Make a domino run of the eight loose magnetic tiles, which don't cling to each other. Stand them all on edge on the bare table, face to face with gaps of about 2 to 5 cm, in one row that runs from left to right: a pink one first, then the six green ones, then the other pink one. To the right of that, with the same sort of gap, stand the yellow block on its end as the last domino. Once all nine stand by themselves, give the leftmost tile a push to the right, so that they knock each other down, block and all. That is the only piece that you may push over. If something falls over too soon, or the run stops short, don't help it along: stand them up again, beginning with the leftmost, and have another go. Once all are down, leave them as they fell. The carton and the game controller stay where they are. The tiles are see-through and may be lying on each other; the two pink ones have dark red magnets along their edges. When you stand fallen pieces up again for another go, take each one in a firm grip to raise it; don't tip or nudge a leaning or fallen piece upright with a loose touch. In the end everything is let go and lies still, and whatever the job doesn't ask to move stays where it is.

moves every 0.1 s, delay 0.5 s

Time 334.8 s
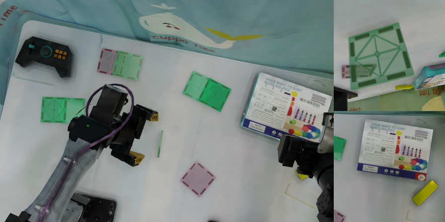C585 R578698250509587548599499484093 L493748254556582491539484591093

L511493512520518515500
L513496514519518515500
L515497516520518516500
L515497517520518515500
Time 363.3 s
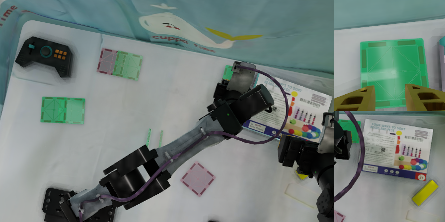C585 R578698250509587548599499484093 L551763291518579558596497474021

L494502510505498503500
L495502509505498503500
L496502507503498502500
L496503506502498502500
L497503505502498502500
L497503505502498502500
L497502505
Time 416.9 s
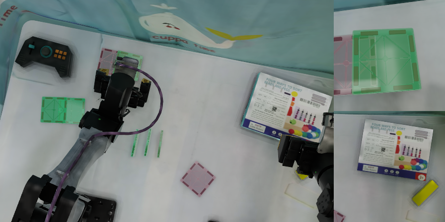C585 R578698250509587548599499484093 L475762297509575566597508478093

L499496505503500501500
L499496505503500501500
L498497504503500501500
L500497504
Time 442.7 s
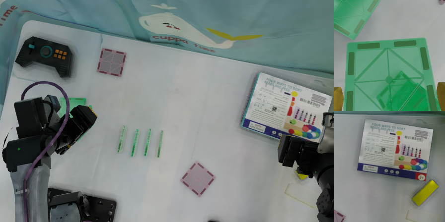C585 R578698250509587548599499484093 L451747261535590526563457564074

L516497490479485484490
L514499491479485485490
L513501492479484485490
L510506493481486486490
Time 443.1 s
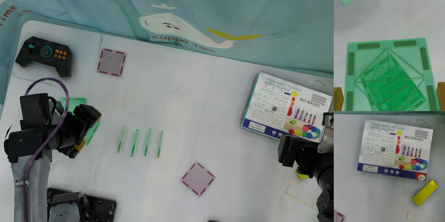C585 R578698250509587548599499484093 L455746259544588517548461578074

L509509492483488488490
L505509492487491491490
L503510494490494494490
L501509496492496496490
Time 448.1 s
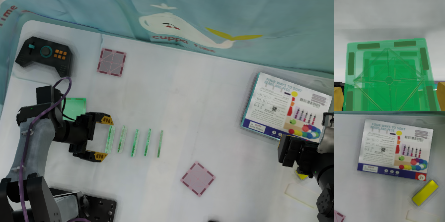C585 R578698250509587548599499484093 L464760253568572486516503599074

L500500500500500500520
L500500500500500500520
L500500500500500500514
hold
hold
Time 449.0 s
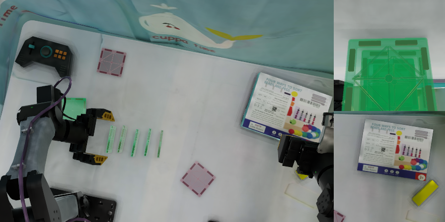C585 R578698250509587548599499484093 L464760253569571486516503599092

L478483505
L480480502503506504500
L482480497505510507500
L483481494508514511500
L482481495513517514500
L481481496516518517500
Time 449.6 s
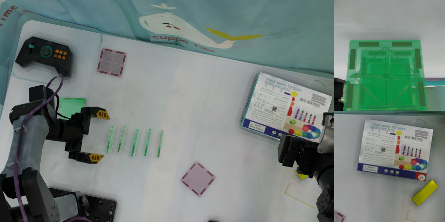C585 R578698250509587548599499484093 L461759255571570489513503599092

L480483497518519518500
L481486497518520519500
L480488498518520519500
L480489500518520520500
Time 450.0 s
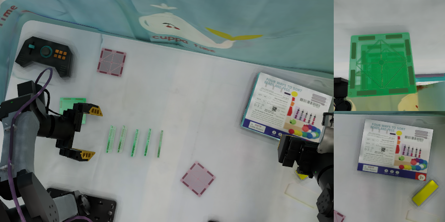C585 R578698250509587548599499484093 L456753256567573489520497598093

L481489501519521520500
L481490502520521520500
L480490504521521520500
L479492506521520521500
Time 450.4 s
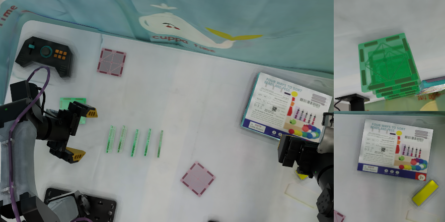C585 R578698250509587548599499484093 L452749256555583494535484592093

L479495507522520521500
L479497508522520521500
L479499508522520521500
L479499510522521522500
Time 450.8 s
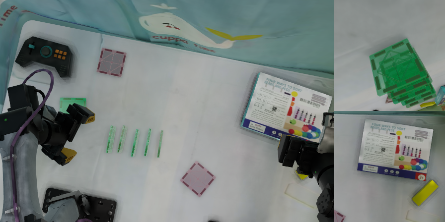C585 R578698250509587548599499484093 L449747255545589498550477584093

L479499512523521522500
L480499513524520522500
L480499515524520522500
L480498517525519522500
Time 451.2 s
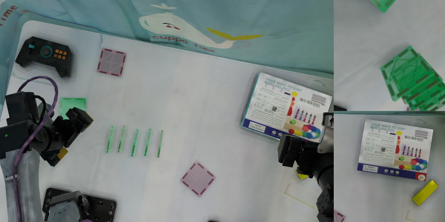C585 R578698250509587548599499484093 L445745254531595509567471568093

L479498519525519523500
L479498520525519523500
L479498521526519523500
L480499523526518523500
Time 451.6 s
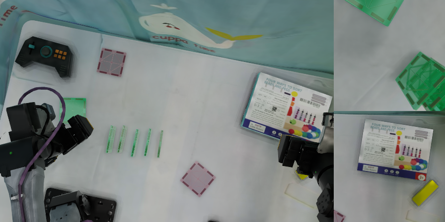C585 R578698250509587548599499484093 L443747253522596520581471551093

L481499525527518523500
L481499527527517523500
L481499529528516523500
L482500531527514521500
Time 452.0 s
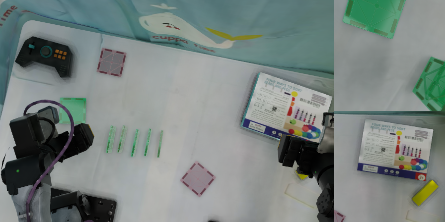C585 R578698250509587548599499484093 L441749253514593533592475530093

L483500532525512519500
L485493531521508515500
L487490531518505512500
L489489530516503510500
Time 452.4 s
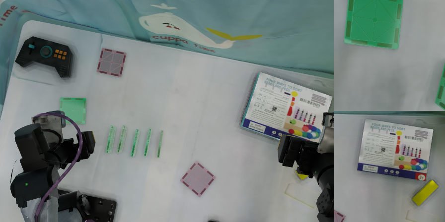C585 R578698250509587548599499484093 L439755254510588546598484510093

L490492527514502509500
L491495524512501508500
L491492522511500507500
L491491522511500507500
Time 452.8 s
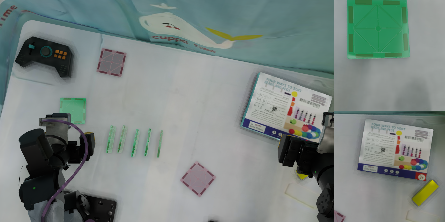C585 R578698250509587548599499484093 L438760257507583555600492499093

L491491522511500507500
L492494521510500507500
L492494520510500507500
L492491519510500507500
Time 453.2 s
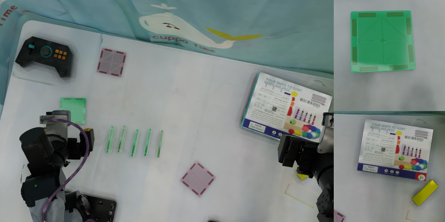C585 R578698250509587548599499484093 L437762259506582557600494498093

L491487519510500507500
L491486518510500507500
L492486517510500507500
L492486517510499507500
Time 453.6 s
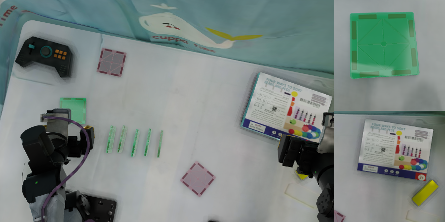C585 R578698250509587548599499484093 L437764261507581558600494498093

L492486517510499507500
L492487516509499507500
L491488516509499507500
L491488515509499507500
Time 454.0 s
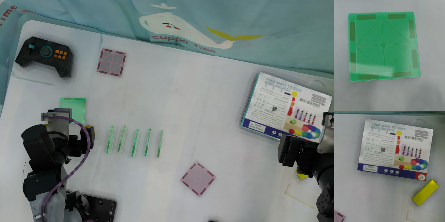C585 R578698250509587548599499484093 L437765261506581558600494498093

L491487516509499507500
L491487515509499506500
L491487515509499506500
L491487515509499507500
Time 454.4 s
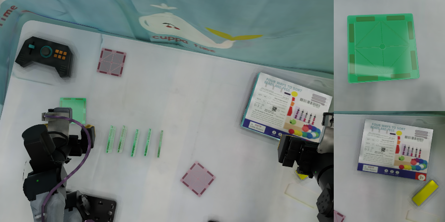C585 R578698250509587548599499484093 L437764262507581559600494497093

L491487515509499507500
L491487515509499506500
L491488515509499506500
L491488515509499506500
L491487515509499506500
L491487515509499507500
L491487515509499507500
L491487515509499506500
L491488515509499506500
L491488515509499506500
L491487515509499506500
L491487515509499507500
L491489517510499507500
L491492519511498508500
L491492520511498508500
L490492521511497508500
L489491523513496508500
L489490523513496508500
L489490523513496508500
L489489525513495508500
L489488524513495508500
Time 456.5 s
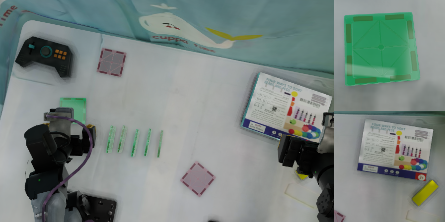C585 R578698250509587548599499484093 L438766262506580559600495496093

L489488523513495507500
L489488524512496507500
L489487523512496506500
L490487524512496506500
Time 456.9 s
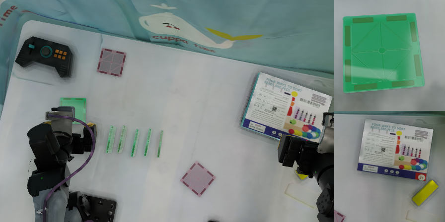C585 R578698250509587548599499484093 L437768264504579561600497496093

L490488524512496506500
L490488522511497506500
L500500500500500500500
L500500500500500500500
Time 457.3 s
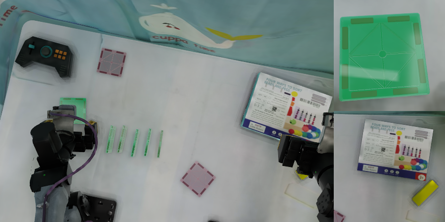C585 R578698250509587548599499484093 L437771265504579561600498497093

hold
L500498501
L501497500
L501497499
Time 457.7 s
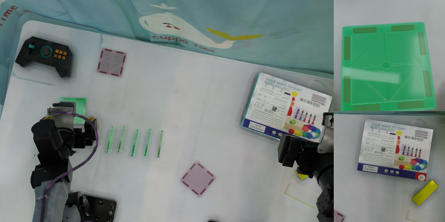C585 R578698250509587548599499484093 L437771267503578563600499497093

L501495500
L500495500
L500495501
L500495502
L500495502
L500495502501500501469
L500495502501500501469
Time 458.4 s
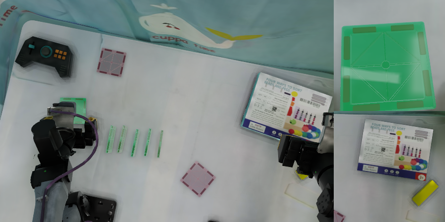C585 R578698250509587548599499484093 L437771267503578562600499497093

L500495503501500500484
L500493503502500500489
L500493503502500501489
L500493503502500500489
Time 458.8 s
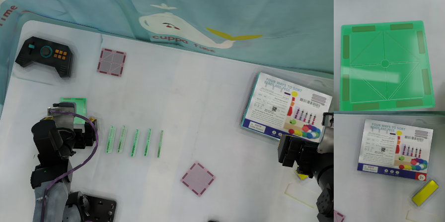C585 R578698250509587548599499484093 L437771267503578562600499497085

L500486503
L500479503
L501474503
L500469506504500502490
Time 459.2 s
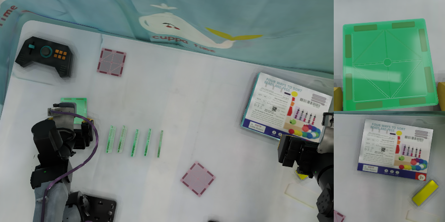C585 R578698250509587548599499484093 L437771266503578562600499497074

L500466510503497500490
L499463512502494497490
L501464511498490494490
L502466509494486491490
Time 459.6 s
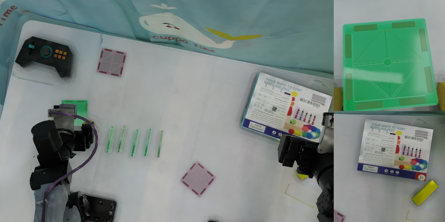C585 R578698250509587548599499484093 L438770264505581559600497496074

L504469506491484488490
L504472504489483487490
L505475501488483487490
L507476500488483486490
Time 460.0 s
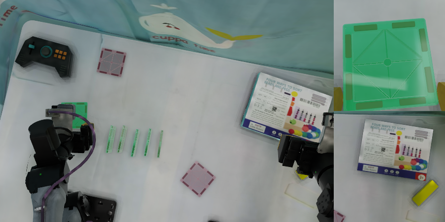C585 R578698250509587548599499484093 L439764263506584554600493500074

L508474501489483486490
L509474501489483486490
L509476500488483486490
L509477499488483486490
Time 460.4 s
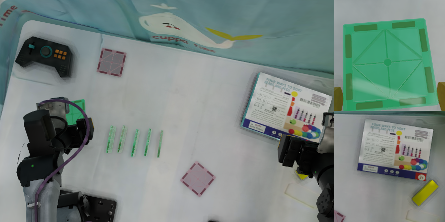C585 R578698250509587548599499484093 L440757263510590542597481517074

L509478499487483485490
L510478499487483485490
L509479499487483485490
L509480498487483486490
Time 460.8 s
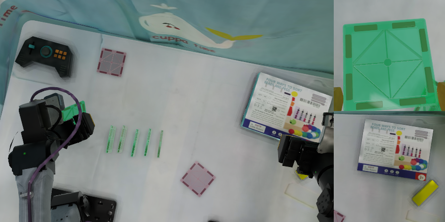C585 R578698250509587548599499484093 L443752261518594530589472535074

L509482498487483486490
L509482498486483485490
L508484498486483485490
L508485499486483485490
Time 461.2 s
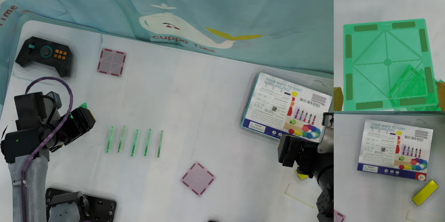C585 R578698250509587548599499484093 L446747260529594518578466553074

L509487499486483485490
L509488499486483485490
L508491499485483485490
L508493500485484485490
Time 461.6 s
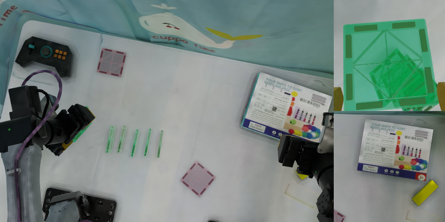C585 R578698250509587548599499484093 L449744259539592509565466568074

L507496501485484485490
L507497501485484485490
L507502501487485487490
L507506500489488488490
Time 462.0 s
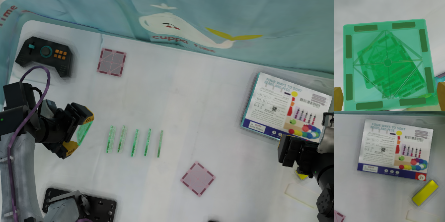C585 R578698250509587548599499484093 L451743257554584500545471584074

L506505498492492492490
L504507500494495495490
L502507502497497497490
L502509502497497498490
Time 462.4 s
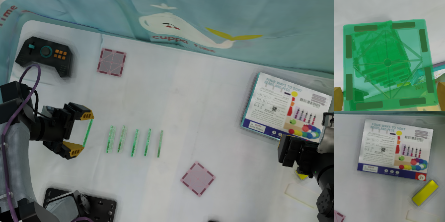C585 R578698250509587548599499484093 L453744257564577497530478593074

L501509501497498499490
L501509502497498499490
L501509502496499498490
L501509502495499498490
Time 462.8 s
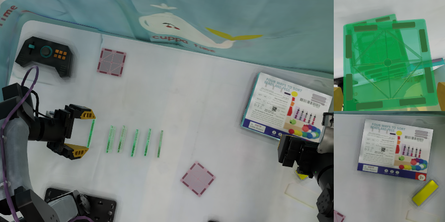C585 R578698250509587548599499484093 L454746256571570495521485597074

L501507501497499499490
L501503501
hold
hold
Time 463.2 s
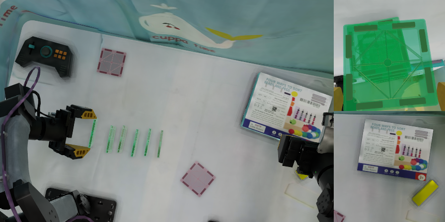C585 R578698250509587548599499484093 L455748256572569494520488597074

hold
hold
L501503501500500499490
L501506502501500497490
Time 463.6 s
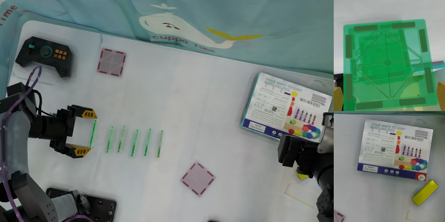C585 R578698250509587548599499484093 L455750256573568492519491598074

L501508502502500496490
L501510501500500496490
L500510501498501497490
L499508502498501498490
L499507502498501498490
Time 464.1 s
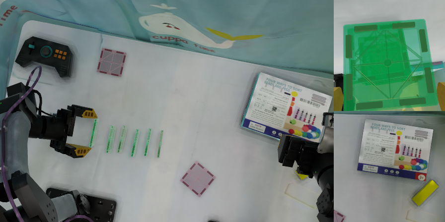C585 R578698250509587548599499484093 L455750257573567493518491598074

L499506502499501498490
L499505502499501498490
L498505502499501498490
L498505502499501498490
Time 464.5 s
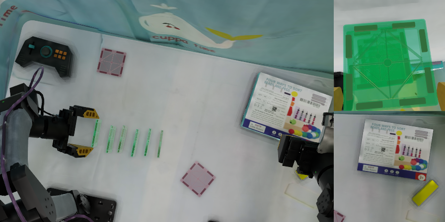C585 R578698250509587548599499484093 L456754256576565490517494598074

L498505502498501498490
L498505502
L497505503499501499490
L497505503499502499490
